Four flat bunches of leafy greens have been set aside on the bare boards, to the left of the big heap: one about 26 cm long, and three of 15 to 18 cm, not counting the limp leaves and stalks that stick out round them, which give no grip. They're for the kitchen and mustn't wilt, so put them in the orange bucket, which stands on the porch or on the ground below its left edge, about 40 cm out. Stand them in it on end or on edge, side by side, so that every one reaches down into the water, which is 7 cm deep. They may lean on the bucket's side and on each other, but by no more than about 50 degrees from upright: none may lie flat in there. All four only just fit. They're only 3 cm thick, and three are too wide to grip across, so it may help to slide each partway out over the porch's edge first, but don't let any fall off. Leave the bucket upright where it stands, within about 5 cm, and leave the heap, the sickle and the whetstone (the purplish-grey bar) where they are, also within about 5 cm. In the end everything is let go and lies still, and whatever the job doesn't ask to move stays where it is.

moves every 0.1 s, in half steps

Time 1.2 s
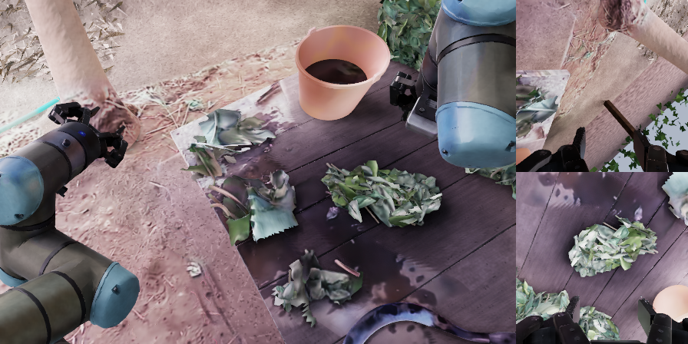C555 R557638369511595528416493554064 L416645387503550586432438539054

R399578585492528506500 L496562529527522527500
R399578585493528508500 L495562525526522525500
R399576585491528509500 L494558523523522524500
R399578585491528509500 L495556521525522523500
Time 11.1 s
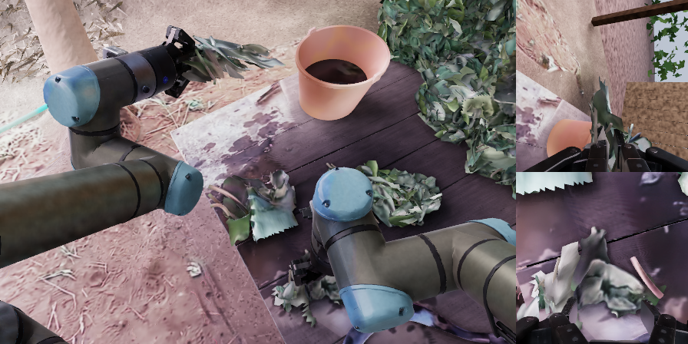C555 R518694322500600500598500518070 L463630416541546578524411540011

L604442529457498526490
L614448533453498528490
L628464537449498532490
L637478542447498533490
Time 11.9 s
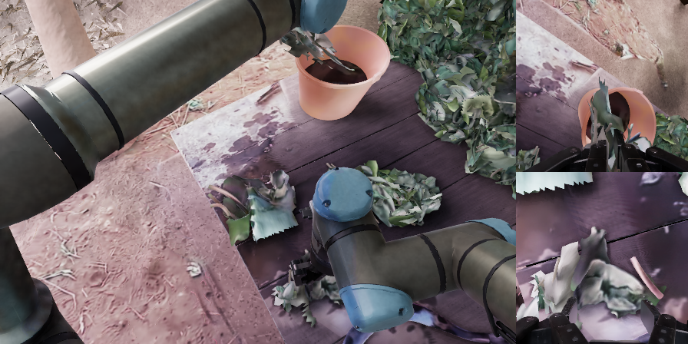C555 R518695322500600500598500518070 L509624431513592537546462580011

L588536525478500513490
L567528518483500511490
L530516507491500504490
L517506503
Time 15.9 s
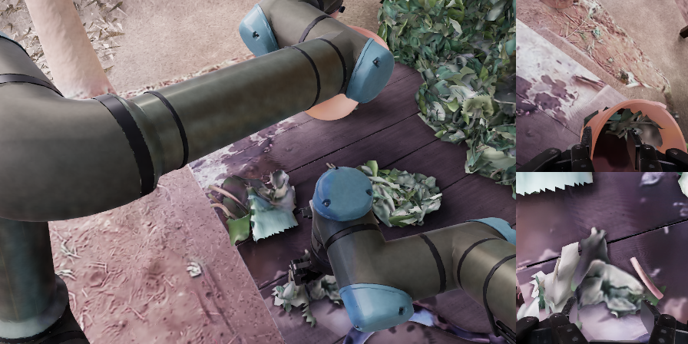C555 R518694322500600500598500518070 L508646432493586550546458578040

L354496448532506475500
L353506450535508476500
R486502516 L356522453533508477500
R469502533 L359528454533508477500
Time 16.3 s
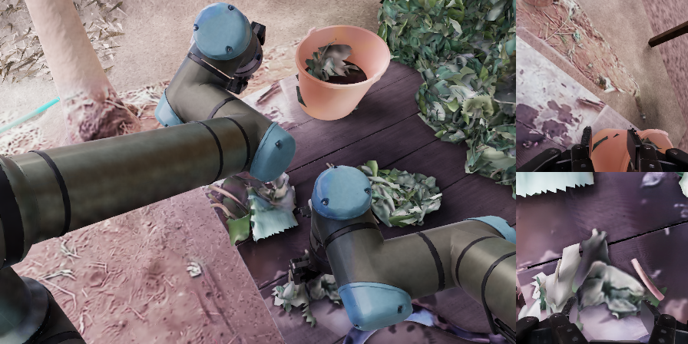C555 R517694323500600500598500518070 L481648423508573567541436565040

R445504556 L365538457532506475500
R433504567 L368544458532506475500
R425504575500498500500 L373550460531506476500
R425504575 L374556457531506478500
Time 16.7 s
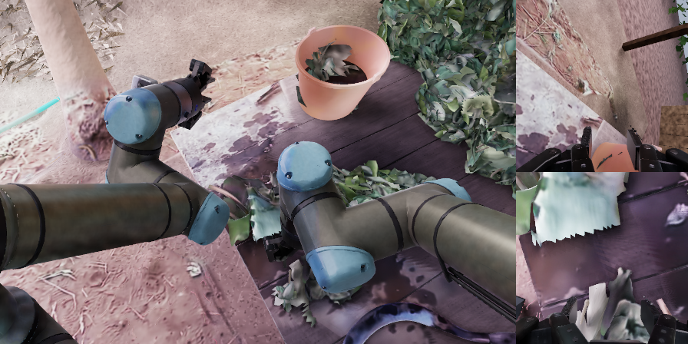C555 R505695335500600500598500519070 L457656415522556580531418548040

R429504573 L381562463530506479500
R428506571500498500500 L387568466530506479500
R444522554 L401568471526506480500
R460540540 L409566469524506481500
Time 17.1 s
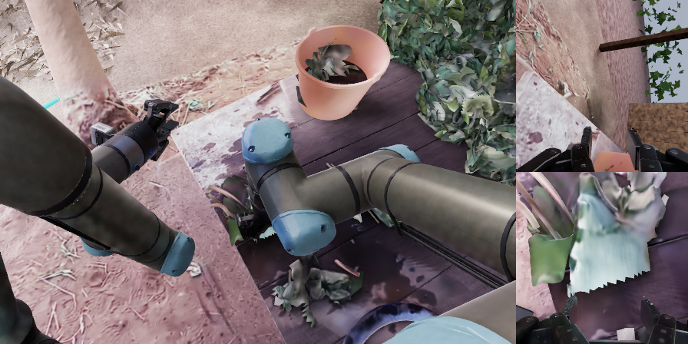C555 R493697347500600500598500520070 L438667409531536588521407531040

R481556520 L412574472524506481500
R491560513 L409586474526506480500
R495544521 L420594477526504480500
R493526535 L429594479525504483500
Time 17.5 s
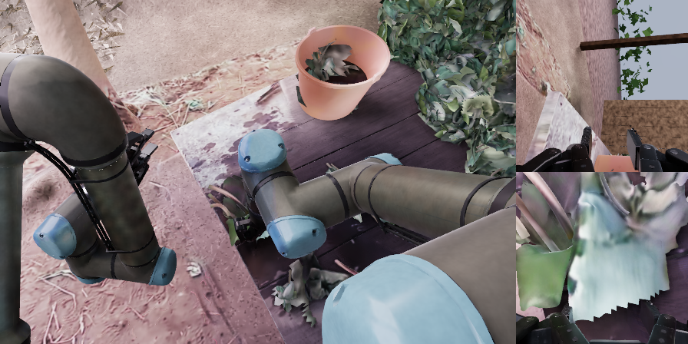C555 R491706350500600500598500520070 L422682404538517591510402514040

R495506549500494500500 L446604482523504484500
R502504548500488500500 L450614485522504485500
R514502556500468500500 L467596487516504488500
R523504564500450500500 L478572491511502490500
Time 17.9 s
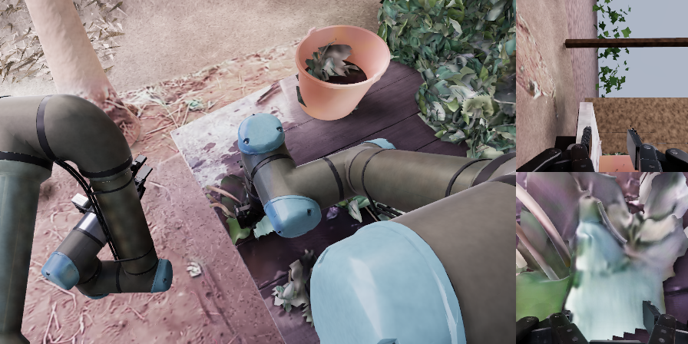C555 R492706360500600501595500533070 L414700401541502591501400501040

R524504580497434499500 L493534495504502496500
R517502588498430501500 L496516497
R501502593500430500500
R492502591500430500500
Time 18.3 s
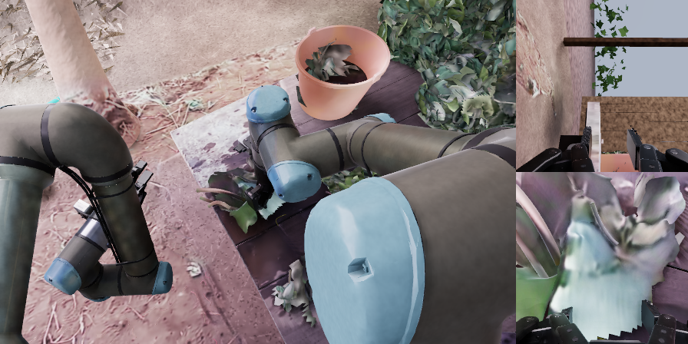C555 R493706376500600500572500570070 L414704401542500591500400500040

R475502590500436500500
R467502588500438500500
R453504577500446500500
R443504570499448498500
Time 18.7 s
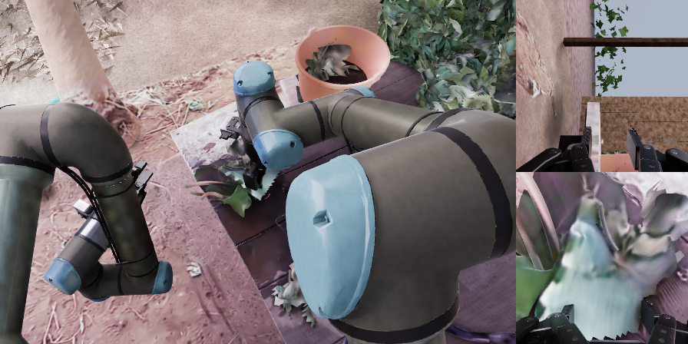C555 R487706391500600500540500591070 L414704401542500591500400500040

R443504555499460498500
R447504546500466500500
R456504528500478500500
R462502523500482500500
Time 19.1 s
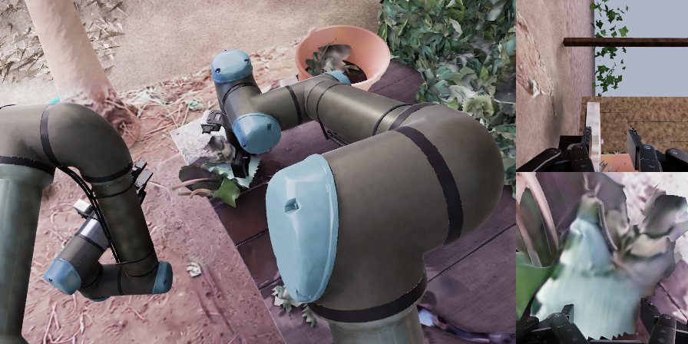C555 R477706399500600500522500598070 L414704401542500591500400500040

R478502511500492500500
R491504504
R502504499
R502504499
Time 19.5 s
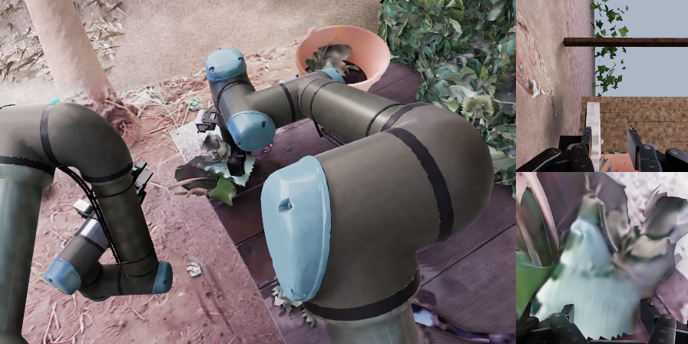C555 R475706400500600500519500598070 L414704401542500591500400500040

hold
hold
hold
hold
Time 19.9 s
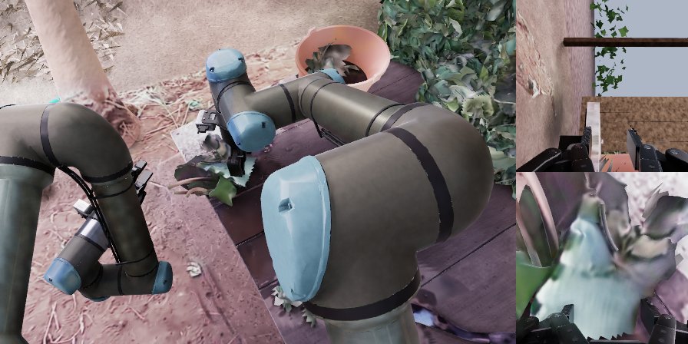C555 R475707400500600500519500598070 L414704401542500591500400500040

R487502513500486500500 L500500500500500500513
R473502527500472500500 L500500500500500500513
R459500534499460498500 L500500500500500500512
R455500531497460499500
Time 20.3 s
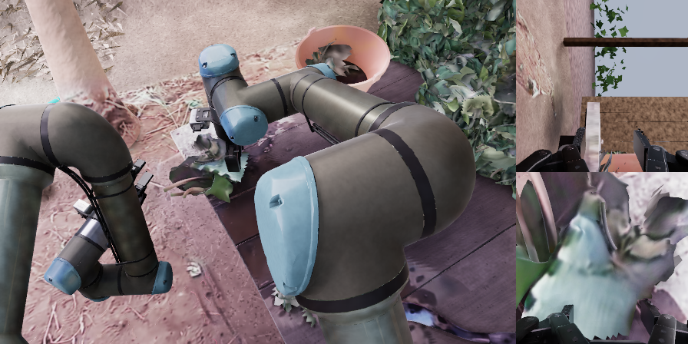C555 R471707405500600500502500600070 L414704401542500591500400500053

R458498519500472500500 L500498500
R462500508500486500500
R477500498 L521500498
R489500501 L545502496500504500500
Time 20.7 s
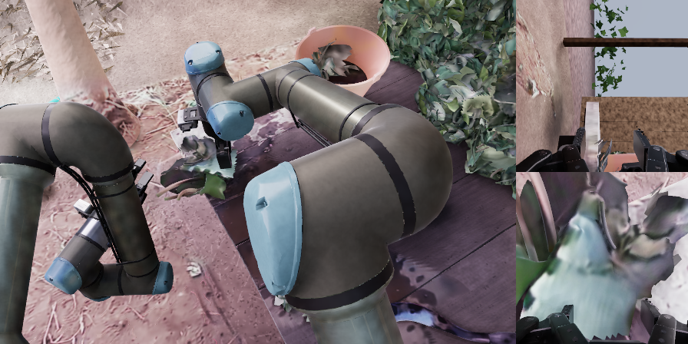C555 R465707406500600500492500600070 L415703401542500591500400500053

R511482499 L573502490500508500500
R522466500 L581502489500508500500
R528434502 L583502488500508500500
R526414503 L577502489500508500500
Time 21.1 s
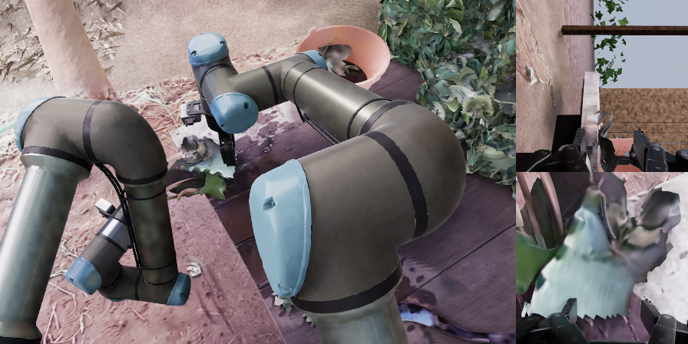C555 R468700406500600500492500600070 L430703399546500589500400500053

R546412511 L564502490500508500500
R570426519 L557502490500506500500
R593450525 L532502493
R596464524 L513502496
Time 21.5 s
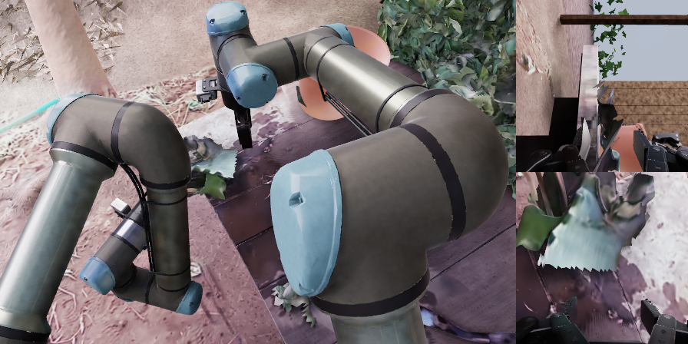C555 R481688410500600500492500600070 L438703398549500587500400500053

R579478519
R558484514
R528492506
R513494503
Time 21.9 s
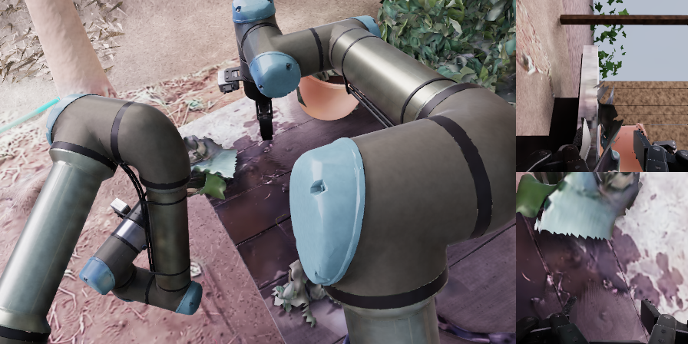C555 R490686412500600500492500600070 L438703398549500587500400500053

hold
hold
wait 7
R504478503
R509456505
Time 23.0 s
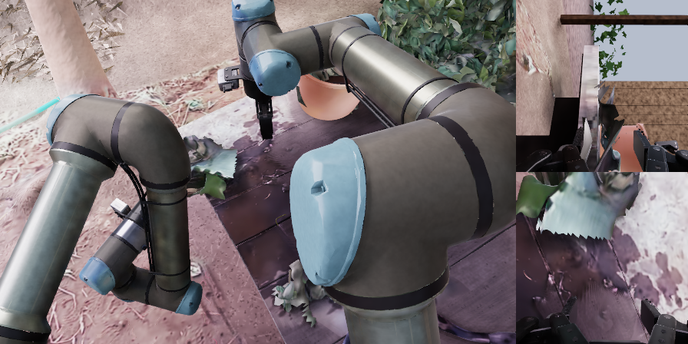C555 R490683412500600500492500600070 L438703398549500587500400500053

R518414513503500501500
R528392520504498500500
R548376534507498501500
R567380545507498501500
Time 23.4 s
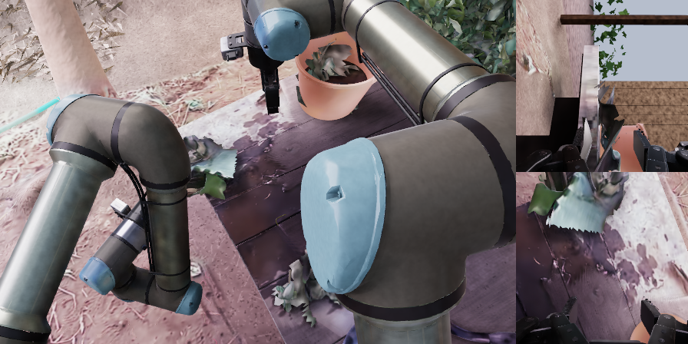C555 R496664417500600503491497600070 L438703398549500587500400500053

R593400561508498503500
R604418571508496503500
R618448580509496500500
R622466585509496500500
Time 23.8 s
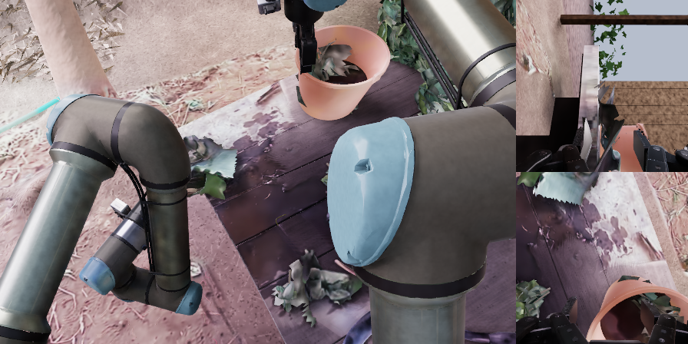C555 R515649430499600509489491599070 L438703398549500587500400500053

R628492586509498500500
R630500587507498501500
R619510582507498501500
R609512576505498502500
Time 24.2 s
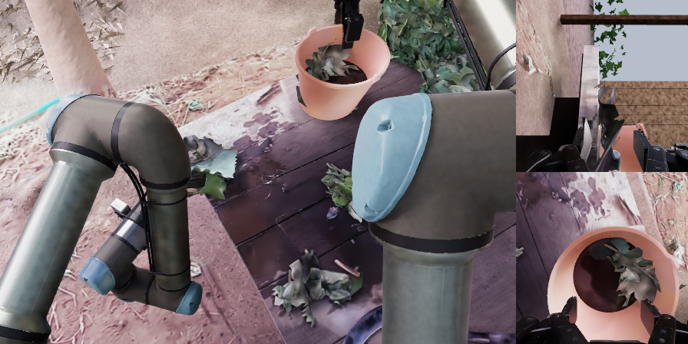C555 R537649445499599513488486598070 L438703398549500587500400500053

R580514554
R561510541503498501500
R529510517
R513508509
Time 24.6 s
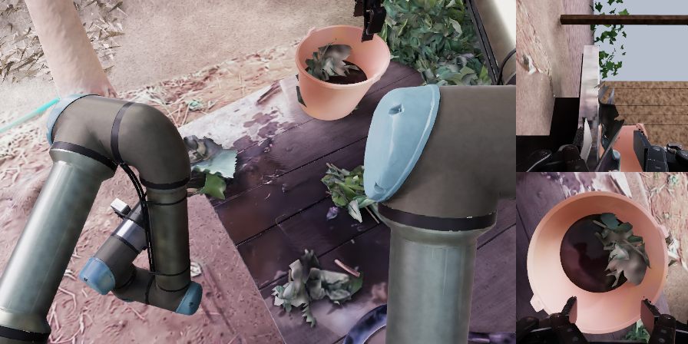C555 R547650451498599515487485598070 L438703398549500587500400500053

R502504504
R501504502
R501504502
R501504502
R501504502
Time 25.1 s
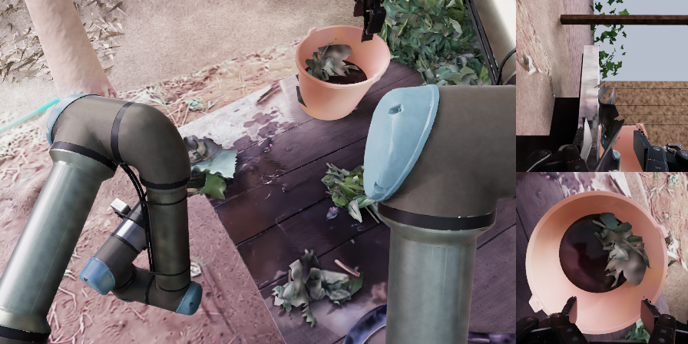C555 R547650451498599515487485598070 L438703398549500587500400500053

hold
hold
hold
R498504496498514501460
R495508494496528502460
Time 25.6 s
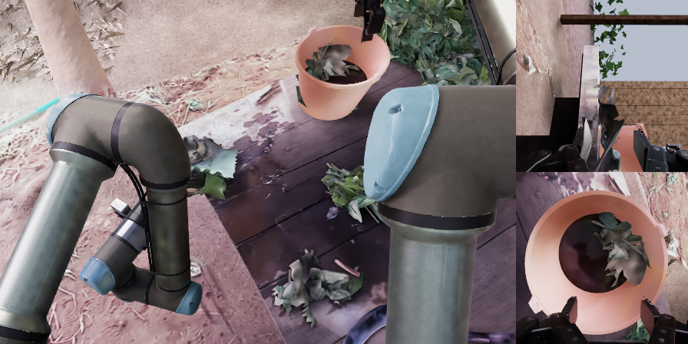C555 R547651451498599515492485599062 L438703398549500587500400500053

R488516486492552502460
R483522479487564502460
R481524476486580503460
R479524475484584504470
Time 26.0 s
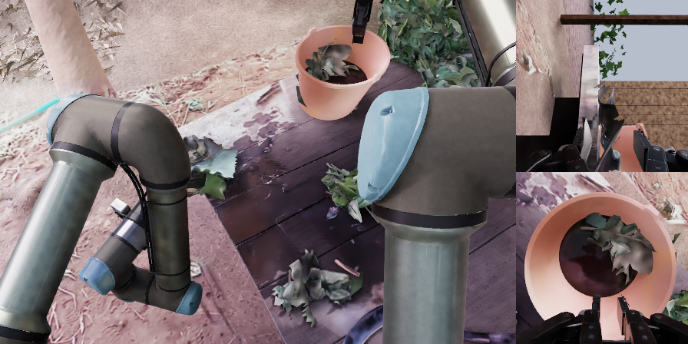C555 R545654448501600508533492594013 L438703398549500587500400500053

R478526473484588504479
R479526475483588502494
R479528475483588502500
R477528476482588504500
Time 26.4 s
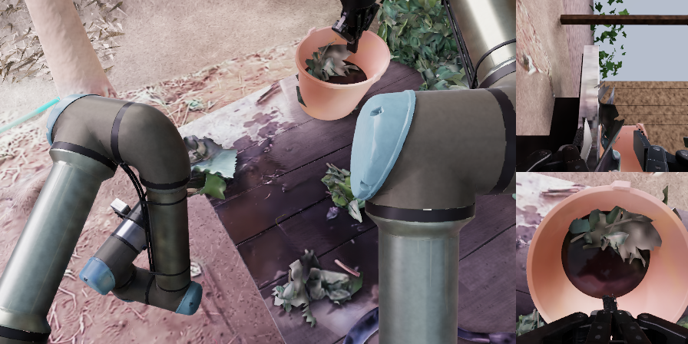C555 R541659444501600496579502562000 L438703398549500587500400500053

R475542472479586503500
R478556473477582503500
R481568476476572501500
R482570478477564503500
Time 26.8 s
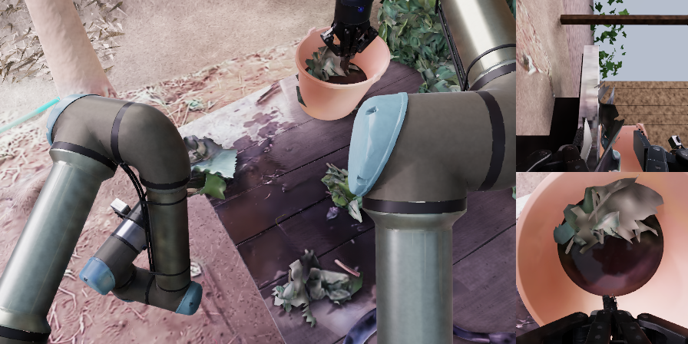C555 R537669439494598484598509516000 L438703398549500587500400500053

R486570480479546503500
R487568482482534504500
R488566486486516503500
R489564487487508502500
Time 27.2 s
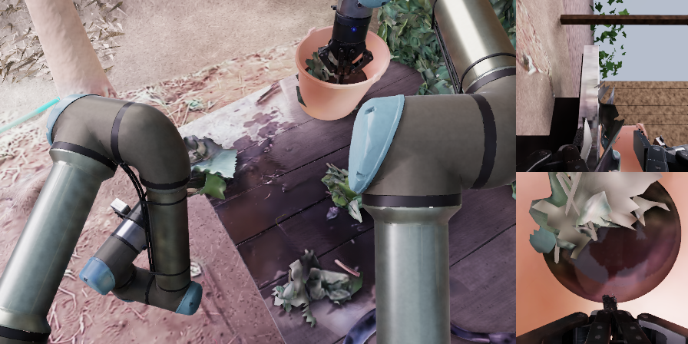C555 R535682437488596475599511495000 L438703398549500587500400500053

R491560491492500502500
R489556492492500502500
R491544495
R493534499
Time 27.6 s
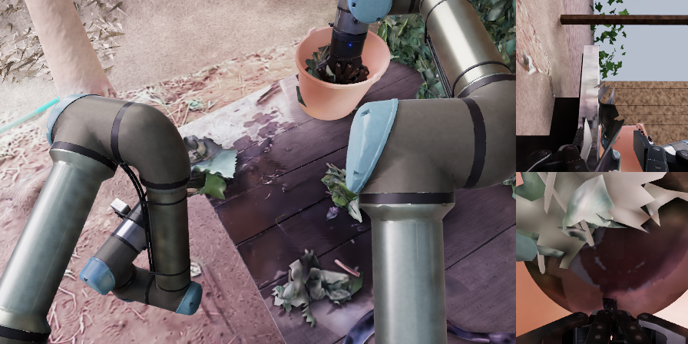C555 R534691436487595471599512494000 L438703398549500587500400500053

R495522503
R493524504
R494522505
R494520505
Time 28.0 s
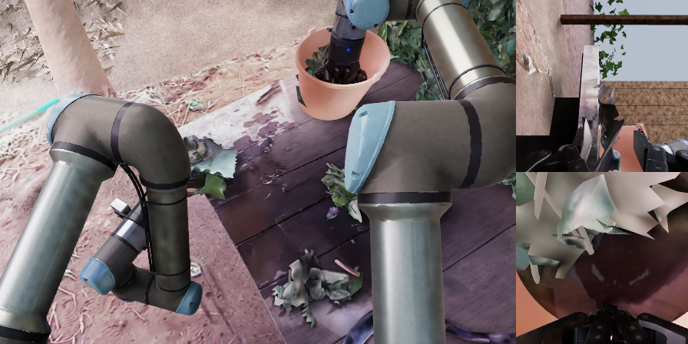C555 R533695436487595471599512494000 L438703398549500587500400500053

R494518505
R494518505503500501500
R491512509507500501500
R492510511512500501500
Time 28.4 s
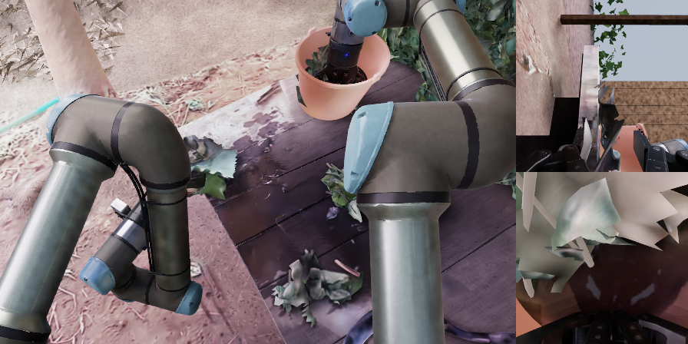C555 R532698438487595473599512495000 L438703398549500587500400500053

R491500513515500499500
R491500513517502498500
R493498517515504499500
R498496519514508497500
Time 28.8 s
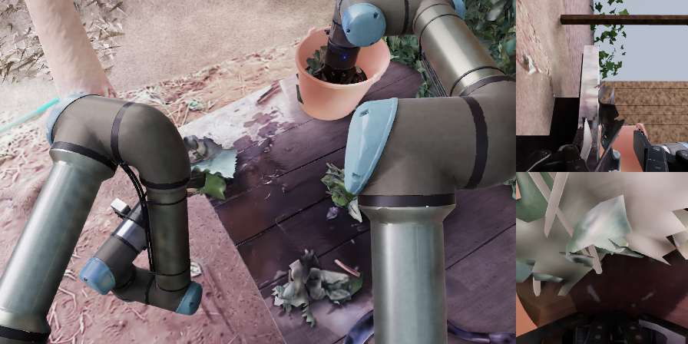C555 R531699441487598483599512494000 L438703398549500587500400500053

R499494521513510498500
R503494521513512498500
R501494520511510499500
R502494517511510499500
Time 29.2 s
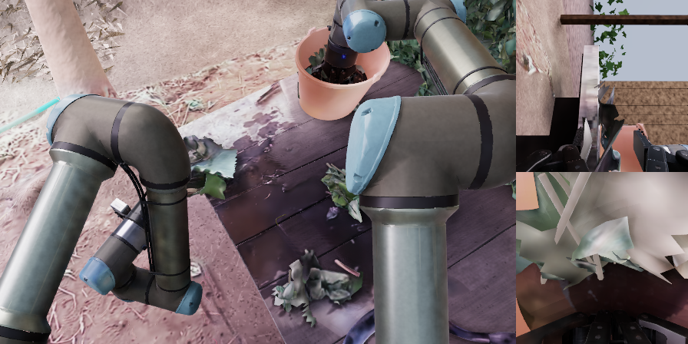C555 R532699445487599491599512488000 L438703398549500587500400500053

R503494510506506499500
R502496504
hold
hold
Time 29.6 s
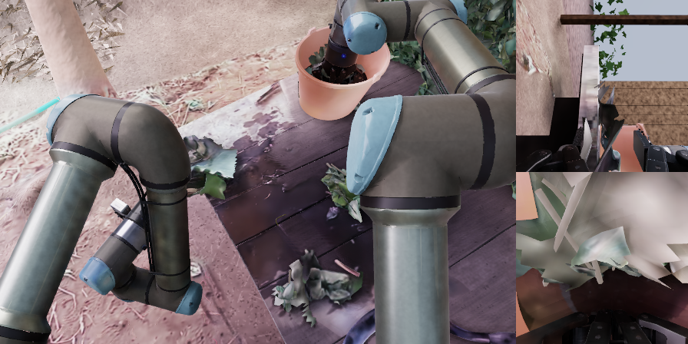C555 R532698446487599494598512487000 L438703398549500587500400500053

hold
hold
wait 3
R500498509504500498500
R502498517507502496500
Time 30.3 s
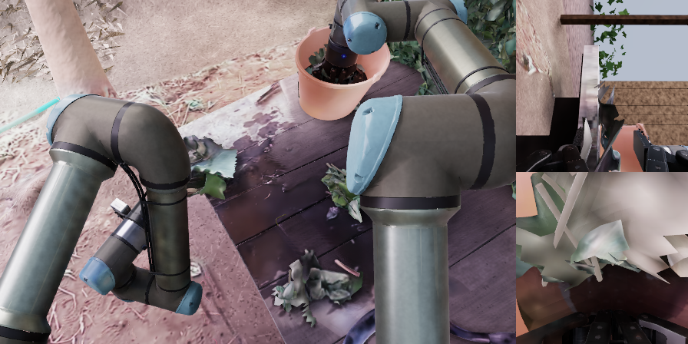C555 R532698446488599494598512487000 L438703398549500587500400500053

R503498523510504497500
R502500521510504497500
R502502521510504497500
R503502523512506496500
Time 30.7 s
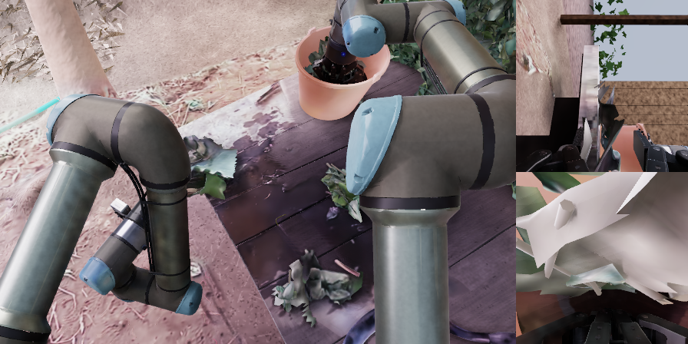C555 R533698450490599501598510485000 L438703398549500587500400500053

R503502519516512496500
R504500516520518495500
R506498517523522493500
R506498517523522493500
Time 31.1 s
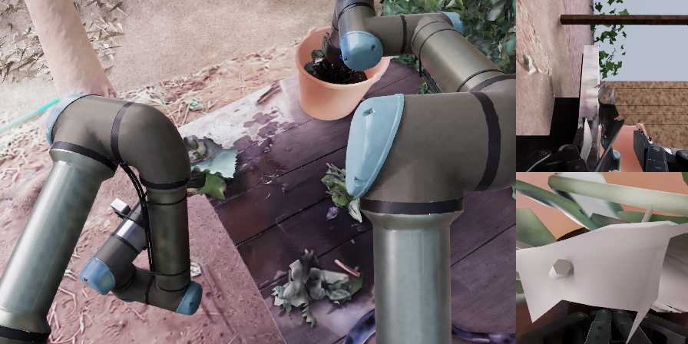C555 R534698453494599514596510475000 L438703398549500587500400500053

R505500515521520494500
R505498511520516495500
R501498506512510496500
hold
